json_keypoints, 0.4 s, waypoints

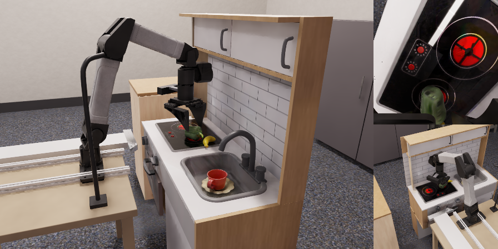R 355 23 110, -3 -1 -100, 87 49 -3, 66. Camera 27 -908 491, 29 89 -36, 95 -31 0
{"arm": {"points": [358.6, 24.6, 230.1, 317.8, 2.0, 111.5, 392.3, 44.2, 108.8]}}

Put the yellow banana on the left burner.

{"arm": {"points": [320.7, 18.7, 259.4, 281.0, -3.3, 140.3, 355.8, 39.1, 138.6]}}
